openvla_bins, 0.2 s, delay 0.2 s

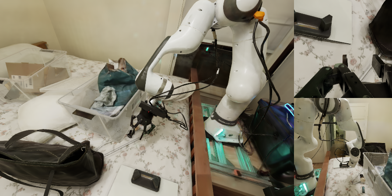R -55 200 625, -43 90 -8, -90 -43 -5, 46. Camera 692, 7 -77 -64

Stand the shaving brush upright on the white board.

125 125 146 137 134 140 135
